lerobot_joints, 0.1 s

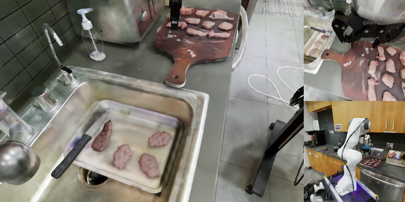R joints 13 21 15 -117 -8 138 5, 536 277 96, 2 2 -100, 46 -89 -1, 75. Camera 252 797 422, 39 -49 -78, -83 -56 -7
{"j1.pos": 12.8, "j2.pos": 20.7, "j3.pos": 14.8, "j4.pos": -116.6, "j5.pos": -8.5, "j6.pos": 138.2, "j7.pos": 4.7, "grip.pos": 86}

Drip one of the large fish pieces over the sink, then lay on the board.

{"j1.pos": 16.0, "j2.pos": 22.5, "j3.pos": 15.4, "j4.pos": -115.2, "j5.pos": -10.1, "j6.pos": 137.2, "j7.pos": 7.5, "grip.pos": 86}
